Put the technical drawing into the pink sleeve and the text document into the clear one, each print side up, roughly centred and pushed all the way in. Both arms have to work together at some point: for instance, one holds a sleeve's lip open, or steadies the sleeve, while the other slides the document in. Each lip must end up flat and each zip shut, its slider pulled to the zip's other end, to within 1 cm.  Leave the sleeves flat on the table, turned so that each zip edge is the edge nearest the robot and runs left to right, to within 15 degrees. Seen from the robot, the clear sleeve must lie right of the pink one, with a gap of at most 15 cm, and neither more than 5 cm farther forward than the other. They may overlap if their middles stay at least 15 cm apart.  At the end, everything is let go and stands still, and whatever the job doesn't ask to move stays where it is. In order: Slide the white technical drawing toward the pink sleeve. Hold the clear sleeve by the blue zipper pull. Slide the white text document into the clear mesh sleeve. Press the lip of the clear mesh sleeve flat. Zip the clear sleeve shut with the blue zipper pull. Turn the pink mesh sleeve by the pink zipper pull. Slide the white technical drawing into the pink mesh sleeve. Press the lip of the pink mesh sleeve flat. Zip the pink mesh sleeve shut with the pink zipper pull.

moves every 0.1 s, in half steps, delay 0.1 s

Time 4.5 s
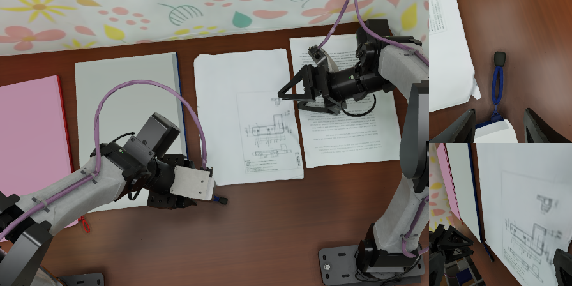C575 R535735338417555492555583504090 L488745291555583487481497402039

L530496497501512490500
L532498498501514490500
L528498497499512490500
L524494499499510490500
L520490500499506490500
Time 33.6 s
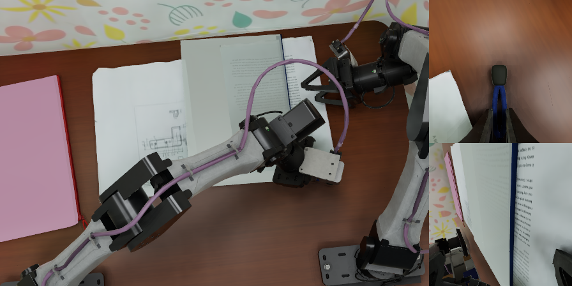C575 R546742345413550492549587503089 L549753301556580480470497405010

R488486497506500444500
R493482505507504442500
R499480512508508445500
R501480512510510445500
R507484509508510445500
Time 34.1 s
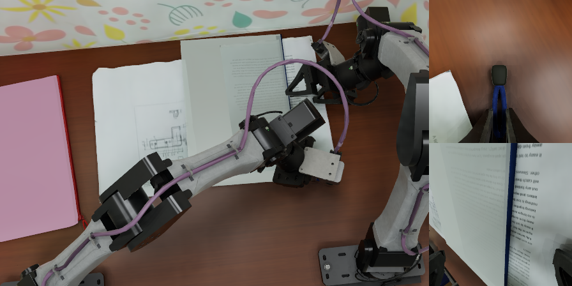C575 R542743343437577490577563509089 L549753301556580480470497405010

R511486507510510445500
R519488510510510445500
R523486513512510445500
R526484515514508445500
R526482519516508445500
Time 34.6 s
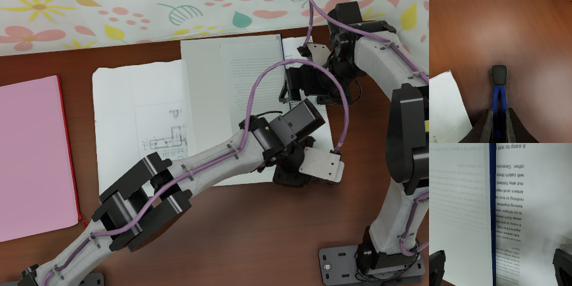C575 R542747341464593490592537511089 L550753301556580480470497405010

R526480521518508450500
R526482523517508454500
R522490521516510468500
R518496520512510479500
R512496519511510489500
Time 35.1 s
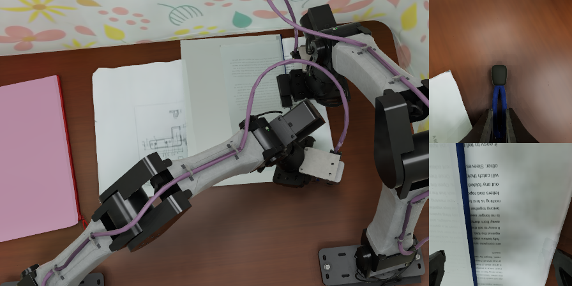C575 R545749342491599494599510513089 L550753301556580480471497404010

R508502515509508495500
R505508511506506497500
R503510506504506498500
R502510504504506498500
R501508506506506501500
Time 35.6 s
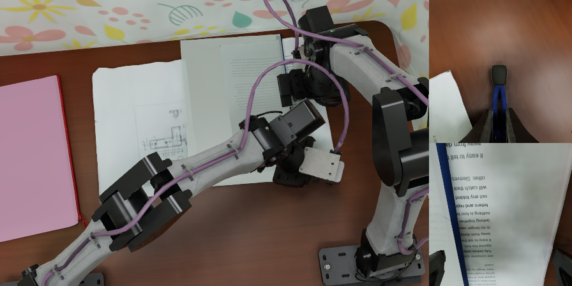C575 R546752343494600496599507512089 L550753301556580480471497404010

R501506506506506501500
R502508502504506498500
R502510502504506498500
R502510502504506498500
R502510502504506498500
R502510502504506498500
R502510502504506498500
R502510502502506498500
R502510502502506498500
R502510502502506498500
R502510502502506498500
R498508502502506498500
R494508501502506500500
R486506500502506500500
R478504502504506500500
R466504500504506500500
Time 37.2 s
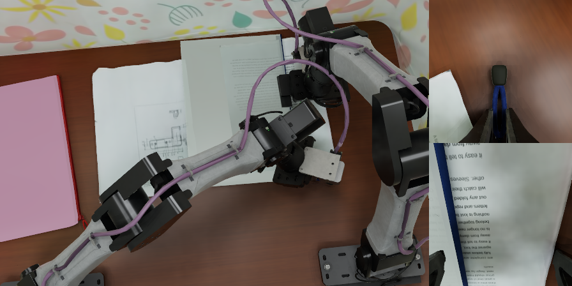C575 R546752343494600496599507512089 L550753301556580480471497404010

R456504499504504502500
R446502498503504506500
R448502496501504508500
R464492498498506518500
R474480499497506530500
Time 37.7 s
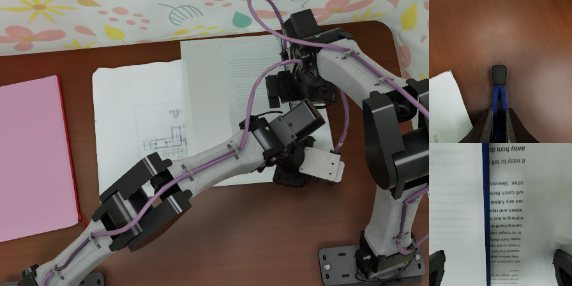C575 R539752343493600499599507512089 L550753301556580480471497404010

R488468501493506543500
R494456499493504558500
R502454498493502566500
R512454497497500564500
R514456498497498562500
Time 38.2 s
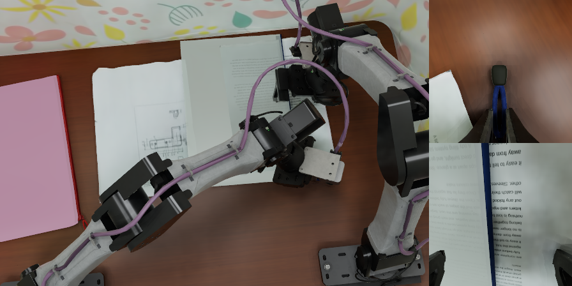C575 R540749344469595495595531507089 L550753301556580480471497404010

R515458496499496560500
R507458493499494562500
R497460492497494564500
R493460491497494566500
R493458493497496566500
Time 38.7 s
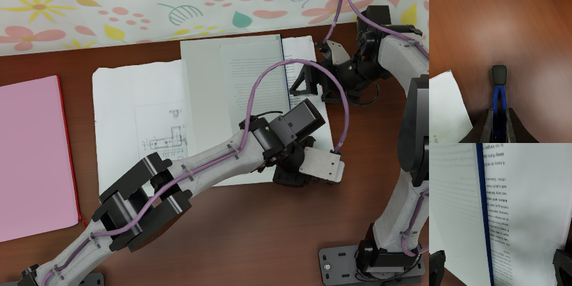C575 R546745344439579494579561505089 L550753301556580480471497404010

R495462493497496564500
R497464494497498562500
R496474496499498548500
R494482495500498536500
R493492493502498522500
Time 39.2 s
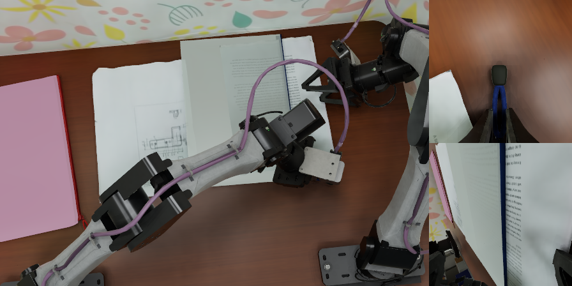C575 R548743345416554492554584503089 L550753301556580480471497404010

R494500495501498512500
R498502496501498506500
R500504496
R502506496
R502506496
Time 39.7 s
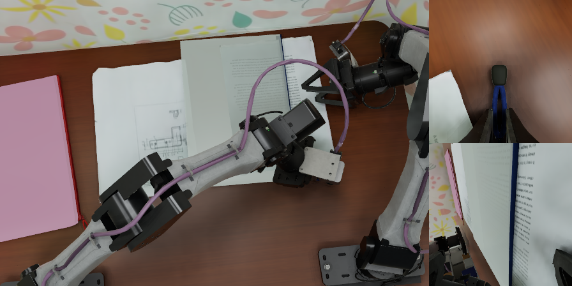C575 R547742344412547492547588504089 L550753301556580480471497404010

R502506496
R504506496
R504506496
R504506496
R504506496
R502506496
R502506496
R502502496
R502498496
R500494498499500488500
R496488496498500480500
R492486497502500464500
R486484496503500452500
R488482499504502444500
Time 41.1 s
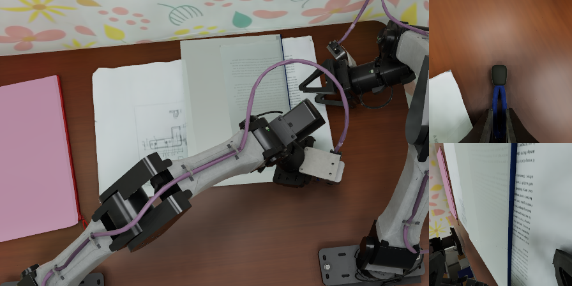C575 R546743343417554491554584505089 L550753301556580480471497404010

R491478505506504444500
R497476512510508445500
R499478512510510445500
R503482510510510445500
R509484511510510445500
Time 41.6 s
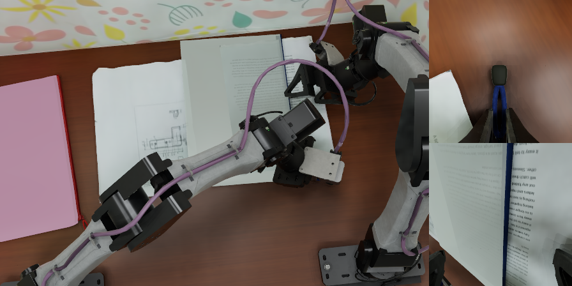C575 R542743342443582490581558510089 L550753301556580480471497404010

R517486512510510447500
R523484515512510447500
R524482517516510447500
R524476521518508446500
R523476525520508452500
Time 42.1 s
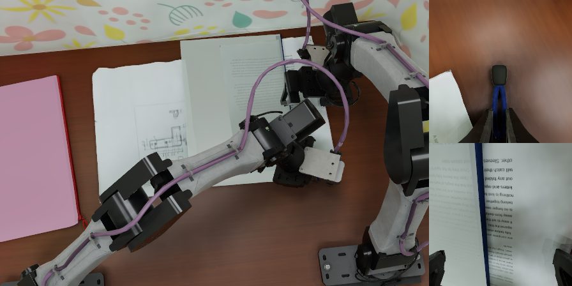C575 R543747340471595489595530511089 L550753301556580480471497404010

R523478527519508456500
R519488524516510470500
R516496522514510481500
R510496521511508489500
R504502517509508495500
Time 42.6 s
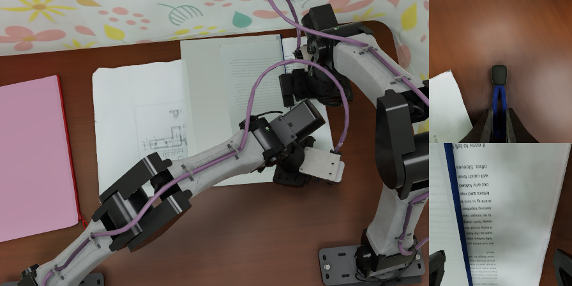C575 R546749342493600495599508512089 L550753301556580480471497404010

R501506510506506499500
R497506508506506501500
R497506506506506501500
R497506508506506501500
R497504508506506501500
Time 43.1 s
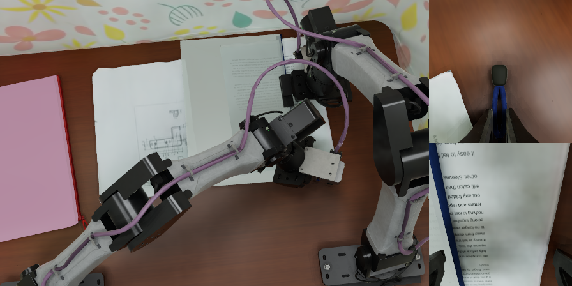C575 R547752343494600496599507512089 L550753301556580480471497404010

R497506506504506500500
R498508504504506500500
R498506504504506500500
R498506504504506500500
R498506504504506500500
R498506504504506500500
R498506504504506500500
R498506504504506500500
R498506504504506500500
R498506504504506500500
R494506503504506500500
R490506503504506500500
R482506502504506500500
R474504501504506500500
R466504500504504502500
R456502501504504502500
R444504500503504506500
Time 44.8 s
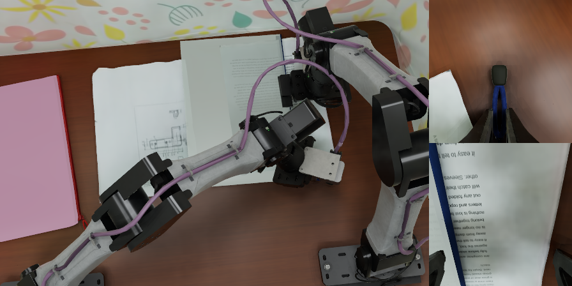C575 R545752343495600497599505511089 L550753301556580480471497404010

R442504497501504506500
R452498499500506514500
R460490497498506520500
R476476499496506534500
R486462500495506548500
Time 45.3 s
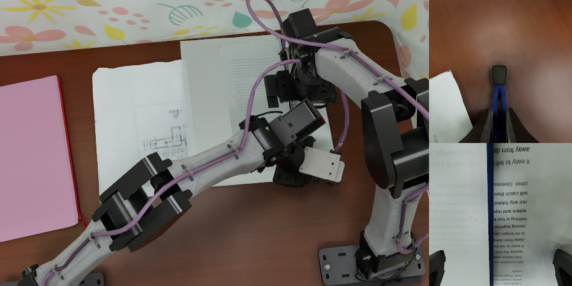C575 R539752343492600498599508512089 L550753301556580480471497404010

R492454499493504562500
R502450498495502566500
R510452497497500566500
R513454495499498564500
R509456495499496562500
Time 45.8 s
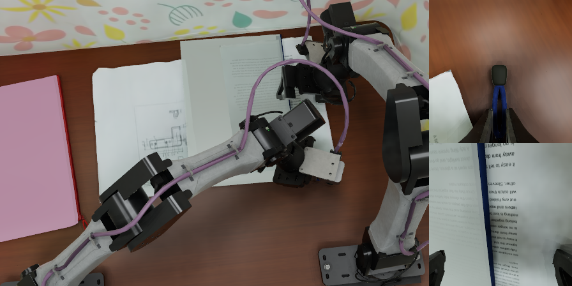C575 R543748344459591494591542505089 L550753301556580480471497404010

R501456494499496562500
R493458493499494564500
R491456495499496566500
R492458495499496566500
R494458495499496566500
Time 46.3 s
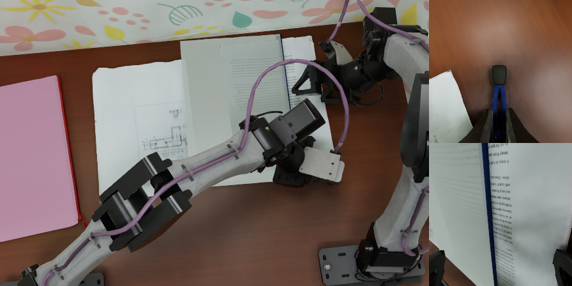C575 R547744344431572493572570504089 L550753301556580480471497404010

R494466495497496558500
R494472495498498550500
R491482495502498534500
R491490495502498522500
R492496497503498512500
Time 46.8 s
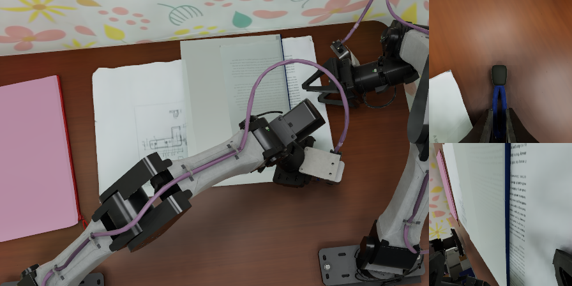C575 R548742344414550492550587503089 L550753301556580480471497404010

R496500498501500506500
R498504498
R500506498
R500504498
R500504498
R500504498
R500504498
R500506498
R500504498
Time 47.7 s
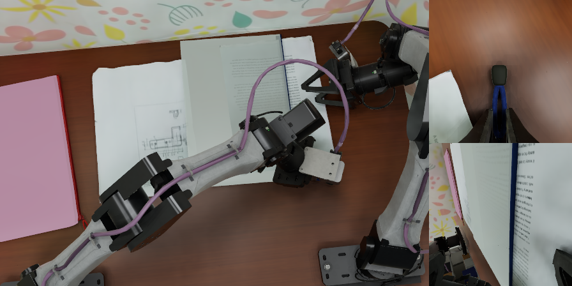C575 R547742344412547492547588503089 L550753301556580480471497404010

R500504498
R502506498
R502500498
R502496498
R498492498499498490500
R494486497500498480500
R490484497502498464500
R486482498505498452500
R486482498504502444500
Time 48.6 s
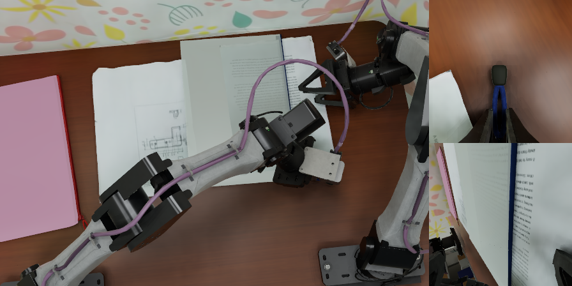C575 R545743343419557490557582505089 L550753301556580480471497404010

R491476507506506444500
R494474513508508445500
R498474516510508445500
R503478512510510445500
R509480511510510445500
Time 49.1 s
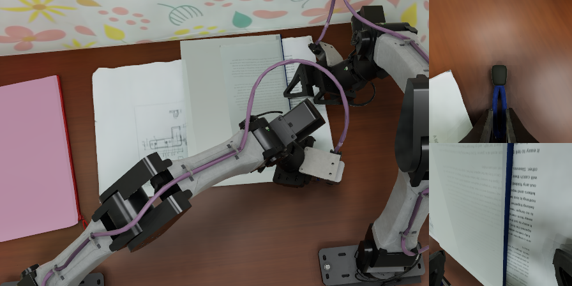C575 R542743342441580489579560509089 L550753301556580480471497404010

R517480514512510447500
R523482515512510447500
R526480517514510447500
R526476521516508445500
R524474523518508452500
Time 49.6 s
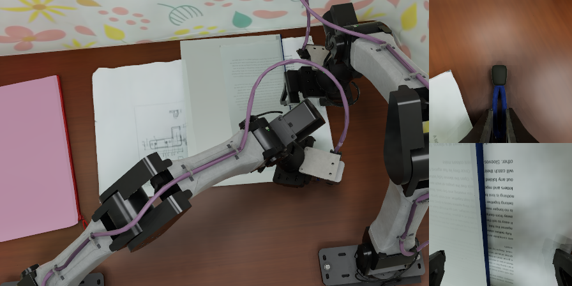C575 R544748341474596490596527511089 L550753301556580480471497404010

R521476525517508456500
R520486520516510470500
R514492520512510481500
R508492519511508491500
R504498515509508495500
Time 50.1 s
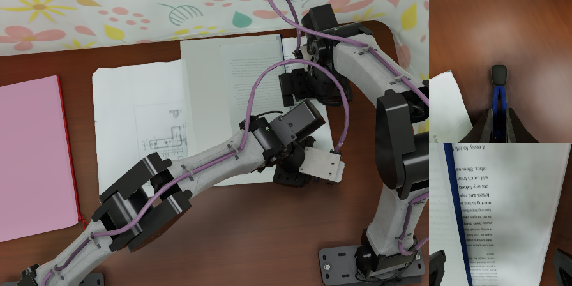C575 R546749342492600495599508512089 L550753301556580480471497404010

R501504508506506497500
R499504506504506498500
R497504506504506500500
R495502508506506501500
R495502508506506501500
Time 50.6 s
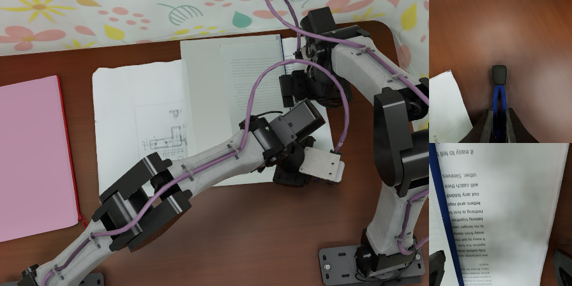C575 R547752343494600496599506512089 L550753301556580480471497404010

R495504506504506500500
R495506506504506500500
R495506506504506500500
R495506506504506500500
R495506506504506500500
R495506506504506500500
R495506506504506500500
R495506506504506500500
R495506506504506500500
R495504506504506500500
R493504505504506500500
R489504505504506500500
R481504504504506500500
R473504503504506502500
R464502502504504502500
R454502501504504502500
R441502501503504506500
R438502499501504508500
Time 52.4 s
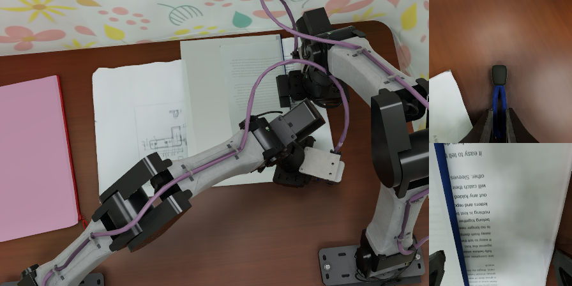C575 R544752343495600497599505511089 L550753301556580480471497404010

R452494499498506516500
R464486500497506524500
R480470500496506538500
R488458501494506554500
R496452500493504566500
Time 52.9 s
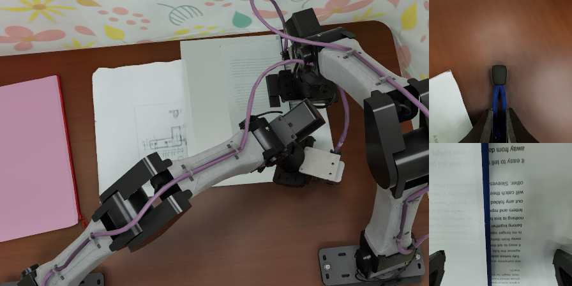C575 R540751343485599497598515510089 L550753301556580480471497404010

R504450498494500568500
R510452497497498564500
R513454495499496562500
R505454494499496562500
R497454494497494564500
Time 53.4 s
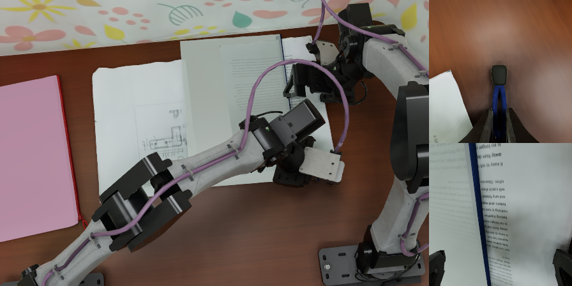C575 R545747344454588495588547505089 L550753301556580480471497404010

R491456493497494566500
R491456495497496566500
R492458495497496566500
R492460495497496564500
R494468495498498554500
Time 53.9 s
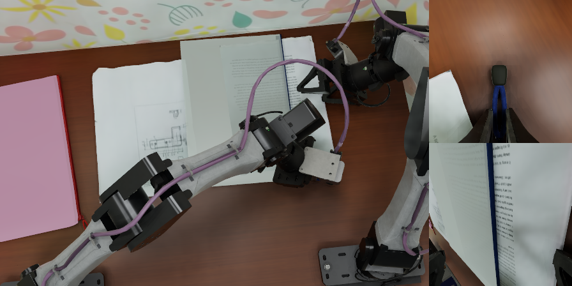C575 R548744345425566493566575503089 L550753301556580480471497404010

R492476495499498544500
R491486495501498528500
R491494495500498516500
R494498495499498508500
R496502498
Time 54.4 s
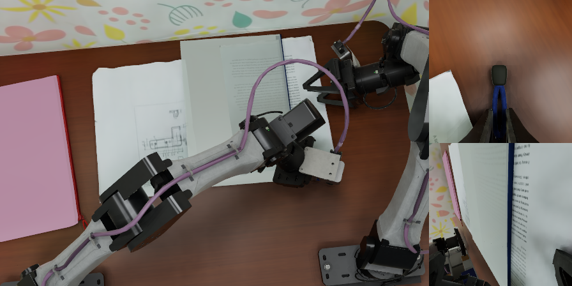C575 R548742344413548493548588503089 L550753301556580480471497404010

R498504498
R500504498
R500504498
R502506498
R502506498
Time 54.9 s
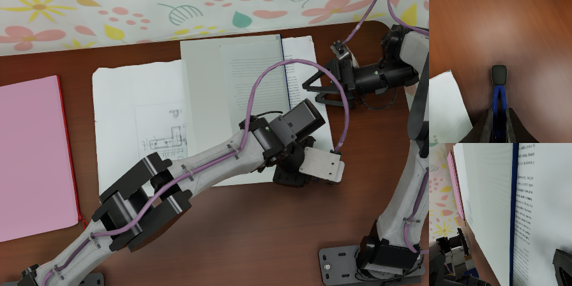C575 R547742344411546493546589503089 L550753301556580480471497404010

R502504498
R502504498
R502504498
R502504498
R502500498
R502496498499498494500
R498492498500498486500
R494486497501498476500
R490484497502498462500
R486482496504498450500
R488480501504500446500
R491476507506504444500
R495474511508508445500
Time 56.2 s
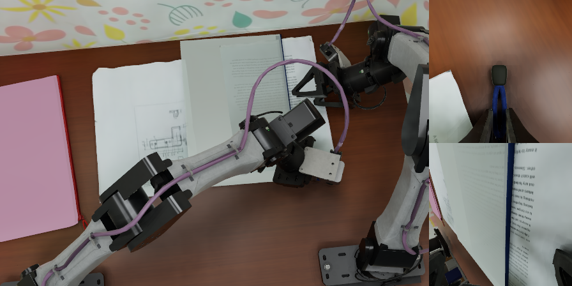C575 R543743342427568489568573507089 L550753301556580480471497404010

R497474512508510445500
R503476510508510445500
R509480511510510445500
R517482512510510445500
R520480516514510447500
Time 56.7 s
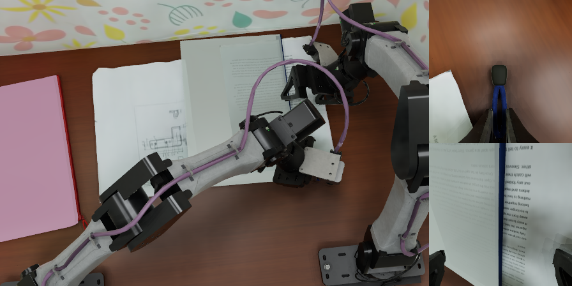C575 R542744341452587490587549510089 L550753301556580480471497404010

R524478519514508447500
R524476523516508447500
R523476525518508452500
R522478523517508456500
R518488518514510467500
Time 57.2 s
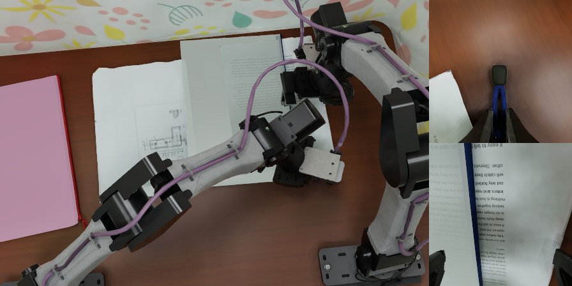C575 R545748341485599493598515513089 L550753301556580480471497404010

R514494518512510479500
R510494517511508489500
R504500515509508495500
R501504508506506499500
R499506508504506500500
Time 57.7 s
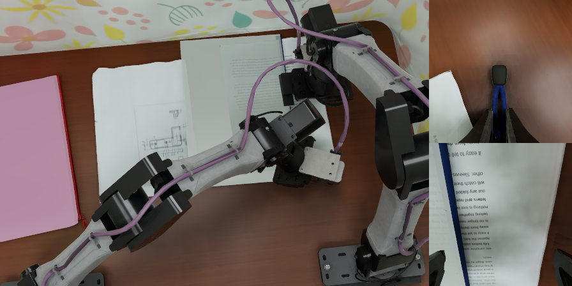C575 R546750343494600496599507512089 L550753301556580480471497404010

R497504508504506500500
R497502510504506500500
R497502508506506501500
R497504506504506500500
R497506506504506500500
R497504506504506500500
R497504506504506500500
R497504506504506500500
R497504506504506500500
R497504506504506500500
R497504506504506500500
R497504506504506500500
R497504506504506500500
R495504506504506500500
R491504505504506500500
R483504504504506500500
R475502503504506502500
R466502502504506502500
